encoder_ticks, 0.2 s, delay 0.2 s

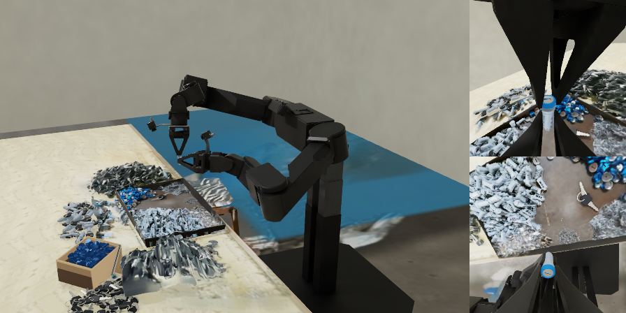R joints -107 9 82 -82 -128 -89 65, 585 16 195, 9 21 -97, -23 -95 -23, 15. L joints 77 -36 -91 127 56 57 -19, 579 26 166, 84 -54 -3, -53 -82 -20, 12. Torso joints 200. Base. Camera 1010 1682 802, -33 -88 -34, -94 35 0
834,2153,2976,1114,587,1031,2783,15,2925,1643,1012,3494,2684,2696,1833,12,200,0,0,2048

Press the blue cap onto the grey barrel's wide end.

826,2153,2989,1114,547,1031,2766,0,2922,1640,1017,3495,2685,2690,1844,0,200,0,0,2048
